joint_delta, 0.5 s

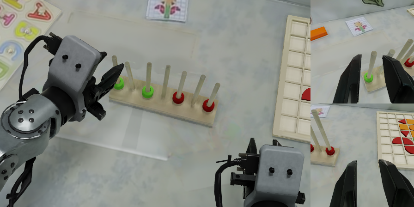R joints -15 -29 13 -33 43 43 -27, 318 -129 88, 90 12 -42, 13 -99 0, 25. L joints -34 33 -7 -16 -38 52 3, 381 110 107, 84 -35 -42, -39 -92 -1, 26. Camera 117 -24 711, 34 9 -94, 24 -97 0

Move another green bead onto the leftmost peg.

R500500500500500500500499 L606410444429561455633499
